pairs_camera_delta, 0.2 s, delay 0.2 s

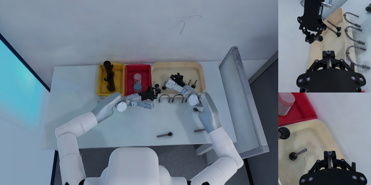R 209 -95 1253, -40 -56 73, 44 -81 -38, 8. L 119 -7 1225, 90 -28 32, 12 89 44, 8. Camera 1262, 0 -43 -90

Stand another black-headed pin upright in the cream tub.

R: position x=+34 y=-7 z=+5 rotation rx=-2.4 ry=-8.9 rz=+14.6 grip=-8 | L: position x=+31 y=-22 z=+4 rotation rx=-14.0 ry=+2.9 rz=-9.5 grip=-8
